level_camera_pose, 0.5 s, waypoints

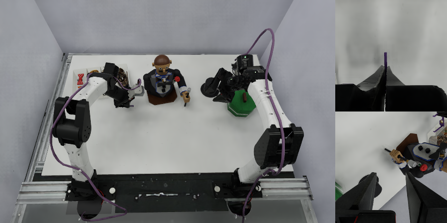R 207 763 529, -45 80 41, -77 -57 28, 53. L -166 902 552, 56 82 11, 19 0 -98, 3. Camera 962, 2 87 50, 100 -3 0
R552691382455580541423443528053 L458726388556582511519500402003

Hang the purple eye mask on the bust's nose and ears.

R552691382455579541423442527053 L459726388556582513522500403000
